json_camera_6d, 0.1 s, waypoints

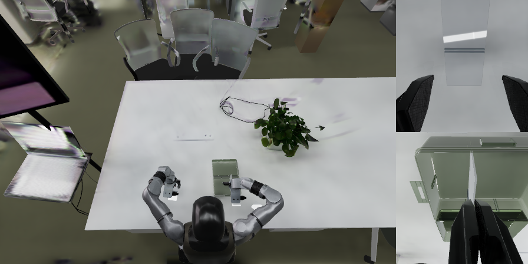R 197 312 1112, 2 34 94, -100 1 2, 1. L -151 325 1152, 2 55 83, -99 -11 9, 66. Camera 1192, -2 -55 -83
{"right": {"position": [0.197, 0.312, 1.112], "rotation": [0.007, 0.940, -0.340, -1.000, 0.013, 0.016], "gripper": 0.001}, "left": {"position": [-0.151, 0.325, 1.152], "rotation": [-0.143, 0.826, -0.545, -0.990, -0.110, 0.093], "gripper": 0.066}}

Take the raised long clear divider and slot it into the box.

{"right": {"position": [0.198, 0.315, 1.117], "rotation": [0.016, 0.940, -0.340, -1.000, 0.021, 0.011], "gripper": 0.000}, "left": {"position": [-0.151, 0.325, 1.152], "rotation": [-0.141, 0.822, -0.552, -0.990, -0.110, 0.089], "gripper": 0.067}}
